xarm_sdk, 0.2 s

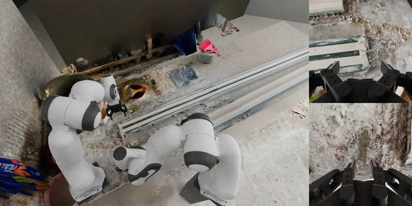R 60 153 47, 0 0 -100, 40 -91 0, 32. L 397 249 108, -42 -14 -90, -33 94 0, 85. Camera -185 -21 1215, 54 1 -84, 2 -100 0
right.set_servo_cartesian([59.6, 152.6, 46.6, -180.0, -0.1, 23.9])
right.set_gripper_position(315)
left.set_servo_cartesian([396.6, 249.5, 108.0, 179.8, -26.3, -160.8])
left.set_gripper_position(850)

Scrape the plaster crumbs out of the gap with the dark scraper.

right.set_servo_cartesian([63.6, 153.6, 39.8, -180.4, 0.3, 23.0])
right.set_gripper_position(317)
left.set_servo_cartesian([396.6, 249.5, 107.9, 179.8, -26.3, -160.8])
